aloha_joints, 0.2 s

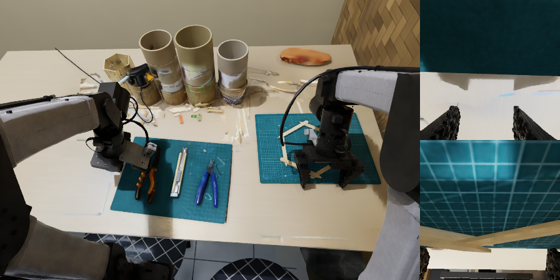R joints 6 126 86 -82 1 -1, 267 -205 14, -54 -6 -84, 11 -99 1, 91. L joints 10 94 52 -46 -22 97, 254 338 34, -3 37 -93, -100 -5 1, 43. Camera 44 2 572, 49 14 -86, 15 -99 -8
[0.168, 1.639, 0.907, -0.796, -0.385, 1.695, 0.46, 0.098, 2.206, 1.493, -1.428, 0.013, -0.020, 0.97]

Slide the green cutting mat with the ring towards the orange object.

[0.168, 1.639, 0.907, -0.796, -0.385, 1.695, 0.46, 0.101, 2.302, 1.615, -1.354, 0.016, 0.014, 0.98]
